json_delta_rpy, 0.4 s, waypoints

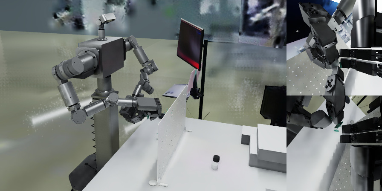R 345 -28 235, -12 19 -97, -95 26 17, 22, tips -112 -53 140, -106 -75 138, -84 -92 138, -51 -80 43, -35 -101 42. L 305 -30 229, 95 -29 13, -30 -95 5, 14, tips -109 65 134, -100 78 132, -78 95 132, -46 83 42, -29 104 40. Camera 898 -1679 1015, -32 88 -34, 94 34 0

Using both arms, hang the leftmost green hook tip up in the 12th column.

{"right": {"position": {"x": 1.0, "y": 0.6, "z": 6.0}, "rotation": {"roll": -0.3, "pitch": -0.1, "yaw": 0.0}, "grip": 0.13, "thumb": {"thumb_x": 1.5, "thumb_y": 0.0, "thumb_z": 0.2}, "ring": {"ring_x": -0.3, "ring_y": -0.2, "ring_z": -0.6}, "little": {"little_x": -0.2, "little_y": -0.2, "little_z": -0.6}}, "left": {"position": {"x": -0.1, "y": -0.1, "z": 0.2}, "grip": 0.06, "thumb": {"thumb_x": -0.3, "thumb_y": 0.0, "thumb_z": 0.0}, "index": {"index_x": 0.4, "index_y": -0.5, "index_z": -0.3}, "middle": {"middle_x": 0.7, "middle_y": -0.7, "middle_z": 0.3}, "ring": {"ring_x": -0.2, "ring_y": 0.2, "ring_z": -0.6}}}
